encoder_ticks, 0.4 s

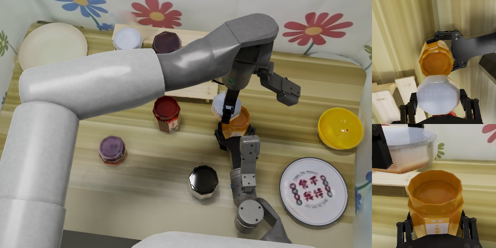R joints -5 15 -46 -83 16 -10 -33, 438 -50 45, 96 17 -24, 18 -98 0, 70. L joints -84 6 96 -69 -10 58 -75, 446 -19 162, 0 0 -100, -100 9 0, 71. Camera 125 44 892, 34 4 -94, 12 -99 0
1990,2224,1529,1107,2236,1939,1677,70,1095,2121,3141,1263,1932,2707,1200,71

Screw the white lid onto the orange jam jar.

1990,2224,1529,1107,2236,1939,1677,58,1103,2099,3142,1282,1933,2709,1207,58
